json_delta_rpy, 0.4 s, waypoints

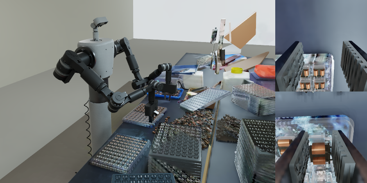R 477 -97 48, 1 1 -100, -14 -99 -1, 20. L 511 255 91, 0 -1 -100, 99 -12 0, 33. Camera 945 -1677 874, -32 88 -34, 94 34 0

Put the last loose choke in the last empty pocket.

{"right": {"position": {"x": 0.1, "y": 1.0, "z": -3.2}, "rotation": {"roll": 0.0, "pitch": -0.1, "yaw": 0.0}, "grip": 0.18}, "left": {"position": {"x": 0.2, "y": 0.0, "z": 0.0}, "rotation": {"roll": 0.0, "pitch": 0.0, "yaw": 0.1}, "grip": 0.40}}
